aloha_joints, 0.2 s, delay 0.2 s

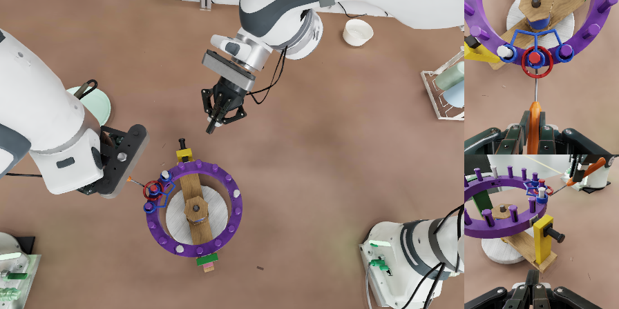R joints 15 30 31 -109 38 119 -125, 301 -7 155, -61 43 -66, 57 82 1, 3. L joints -35 -28 -30 -159 -23 136 67, 168 192 190, -1 -8 -100, -92 38 -2, 16. Camera -3 7 706, 38 -11 -92, -4 -99 10
[-0.612, -0.491, -0.525, -2.780, -0.395, 2.372, 1.170, 0.18, 0.268, 0.517, 0.540, -1.903, 0.660, 2.077, -2.181, 0.03]

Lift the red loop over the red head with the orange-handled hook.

[-0.618, -0.542, -0.509, -2.782, -0.398, 2.325, 1.176, 0.00, 0.268, 0.517, 0.539, -1.903, 0.660, 2.077, -2.181, 0.03]
